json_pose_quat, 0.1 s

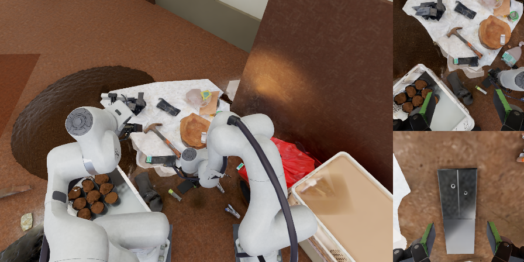R 346 58 31, 0 0 -100, -78 -63 0, 81. L 353 286 590, 48 -2 -88, -2 -100 1, 88. Camera -130 7 1369, 52 1 -86, -1 -100 -2
{"right": {"position": [0.346, 0.058, 0.031], "rotation": [0.001, -0.903, 0.430, 0.002], "gripper": 0.081}, "left": {"position": [0.353, 0.286, 0.590], "rotation": [0.010, 0.968, -0.009, 0.250], "gripper": 0.088}}

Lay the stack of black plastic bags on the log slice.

{"right": {"position": [0.348, 0.060, 0.021], "rotation": [0.002, -0.903, 0.430, 0.001], "gripper": 0.080}}
